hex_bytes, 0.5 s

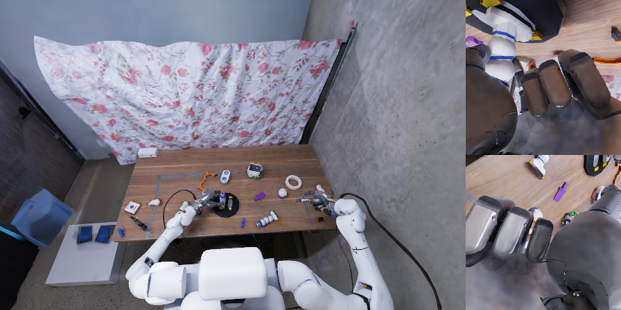R 381 995 522, -75 65 6, -57 -60 -56, 94, tips -57 -103 236, -63 -215 241, -20 -140 138, -1 -142 133, 16 -149 128. L -62 1212 639, 62 78 6, -5 -4 100, 29, tips -85 143 212, -85 186 218, -43 152 124, -25 150 119, -8 162 111. Camera 1284, 1 76 65, 100 -1 0

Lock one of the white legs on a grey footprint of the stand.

8008008008008008000008008008008008008008008008008008008008008008008268207E98A27DB8D7FFF800800800800800800800800800800800800800800800
